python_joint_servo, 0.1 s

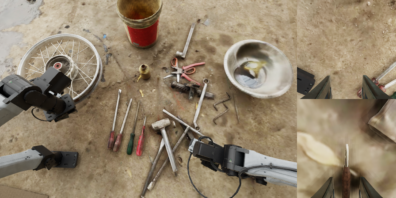R joints 75 80 33 -43 0 10, 48 -258 2, 0 1 -100, 91 -42 0, 29. L joints -28 79 68 -80 0 -63, 193 336 143, -2 0 -100, 57 -82 -1, 35. Camera 72 -3 722, 32 3 -95, 4 -100 -2
right.servo_j([1.316, 1.400, 0.582, -0.747, 0.000, 0.176])
right.gripper.move(0.029)
left.servo_j([-0.492, 1.386, 1.191, -1.394, 0.003, -1.101])
left.gripper.move(0.035)

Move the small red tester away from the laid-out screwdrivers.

right.servo_j([1.315, 1.412, 0.582, -0.745, 0.000, 0.174])
right.gripper.move(0.028)
left.gripper.move(0.036)
